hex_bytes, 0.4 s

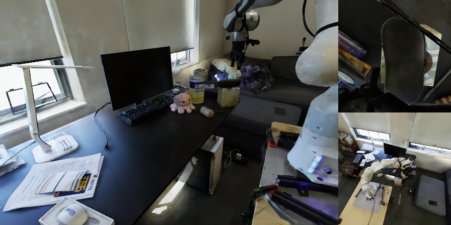R 424 253 1140, -1 100 0, 10 0 -100, 86. Camera 504, -2 44 90, 100 5 0

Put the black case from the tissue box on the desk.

8008037FC7F47FF80A042
